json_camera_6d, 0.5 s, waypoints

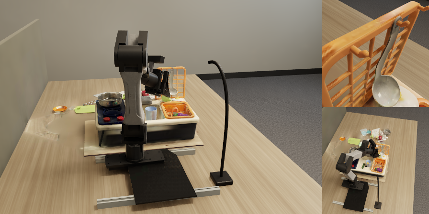R 12 -51 1334, 60 17 78, 78 10 -62, 50. Camera 597, 1 -92 -38
{"arm": {"position": [0.012, -0.051, 1.334], "rotation": [0.187, -0.980, 0.071, 0.779, 0.104, -0.619], "gripper": 0.050}}

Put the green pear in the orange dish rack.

{"arm": {"position": [0.019, -0.039, 1.340], "rotation": [0.197, -0.976, 0.089, 0.761, 0.095, -0.642], "gripper": 0.050}}
